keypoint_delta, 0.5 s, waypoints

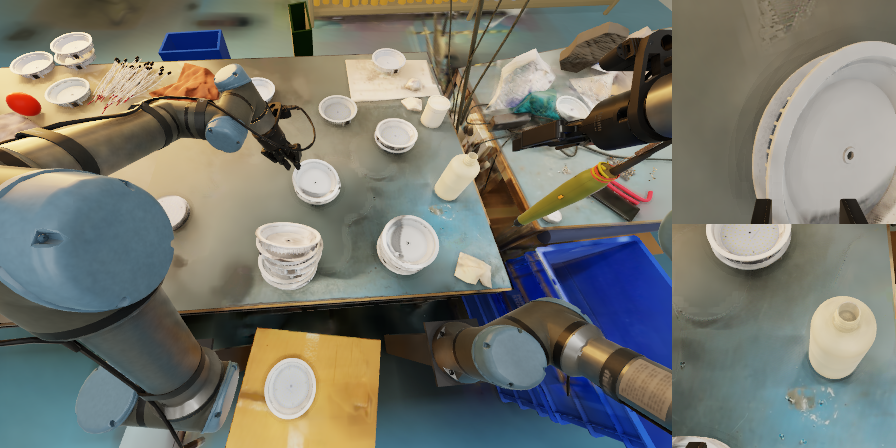R 401 340 334, -6 87 48, 99 2 10, 87. L -120 646 513, 35 94 -2, 91 -35 -22, 35. Camera 766, 4 91 42, 100 -4 0

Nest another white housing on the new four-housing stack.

L504547504495503503502499500
